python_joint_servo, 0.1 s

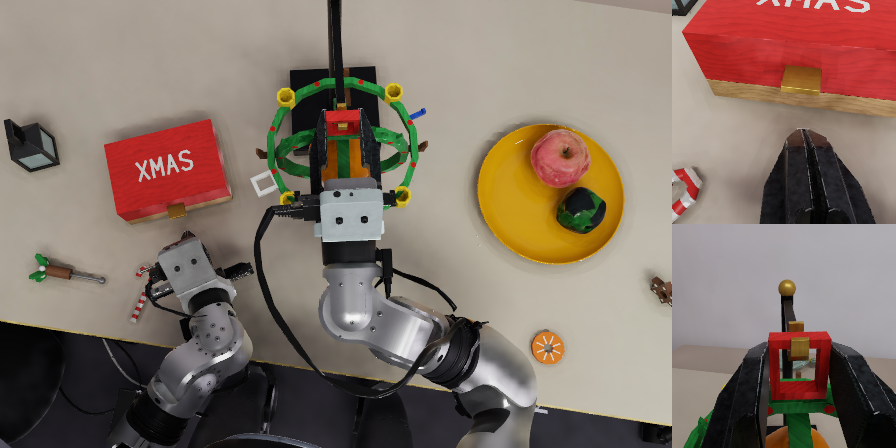R joints -65 -22 39 -25 56 30 -65, 362 21 285, 95 23 19, 24 -97 0, 30. L joints -3 18 -18 -29 -39 28 70, 273 202 30, 74 52 -43, 57 -82 0, 0. Camera 136 -17 828, 23 5 -97, 19 -98 0
right.servo_j([-1.134, -0.375, 0.684, -0.438, 0.984, 0.524, -1.137])
right.gripper.move(0.030)
left.servo_j([-0.048, 0.323, -0.313, -0.512, -0.689, 0.480, 1.227])
left.gripper.move(0.000)

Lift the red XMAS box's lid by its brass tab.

right.gripper.move(0.047)
